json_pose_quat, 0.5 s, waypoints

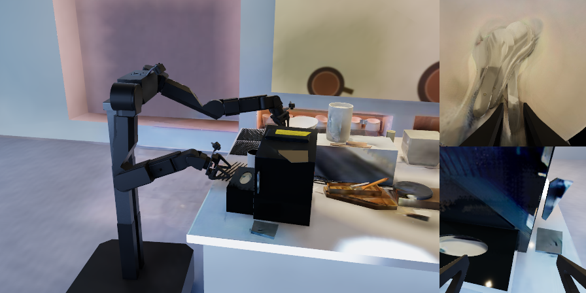R 442 -220 206, 93 3 -36, 3 -100 -1, 99. L 711 281 256, 44 5 -89, 49 -85 20, 23. Camera 579 -1764 887, -10 93 -34, 99 11 0
{"right": {"position": [0.442, -0.220, 0.206], "rotation": [0.014, -0.825, -0.011, -0.565], "gripper": 0.099}, "left": {"position": [0.711, 0.281, 0.256], "rotation": [0.040, 0.934, 0.274, 0.226], "gripper": 0.023}}

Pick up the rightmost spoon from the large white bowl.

{"right": {"position": [0.441, -0.219, 0.204], "rotation": [0.014, -0.825, -0.011, -0.564]}, "left": {"position": [0.710, 0.280, 0.246], "rotation": [0.040, 0.935, 0.271, 0.224], "gripper": 0.024}}
